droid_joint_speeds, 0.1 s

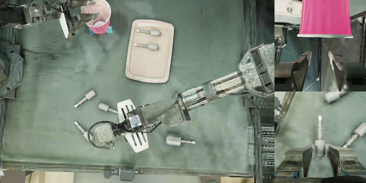R joints 20 26 4 2 42 -3, -186 8 42, -13 29 -95, 92 40 0, 21. L joints 33 -11 63 21 -37 -14, 172 115 155, 32 -90 -30, 94 34 -1, 34. Camera -225 -29 930, 19 0 -98, 4 -100 0

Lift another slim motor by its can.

[-0.17, -0.36, 0.32, -0.08, -0.01, 0.11, 0.83, -0.20, -0.02, -0.04, -0.09, -0.02, 0.02, 0.33]
